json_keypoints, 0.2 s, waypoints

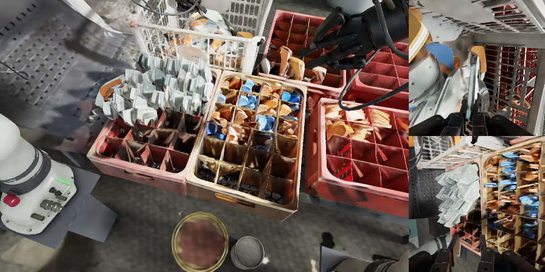R 353 -171 391, 0 71 -71, 0 -71 -71, 32. L 726 188 233, 5 -78 -62, 4 -62 78, 10. Camera -98 -78 718, 51 16 -85, 30 -95 0
{"right": {"points": [352.6, -255.8, 476.4, 352.9, -152.7, 409.7, 352.9, -189.5, 373.1]}, "left": {"points": [719.9, 281.6, 307.8, 726.3, 178.6, 244.7, 725.0, 197.2, 221.4]}}

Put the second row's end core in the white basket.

{"right": {"points": [353.1, -255.7, 476.7, 353.1, -152.7, 409.7, 353.3, -189.6, 373.2]}, "left": {"points": [719.6, 281.9, 300.7, 726.1, 181.8, 234.1, 725.4, 194.1, 218.4]}}
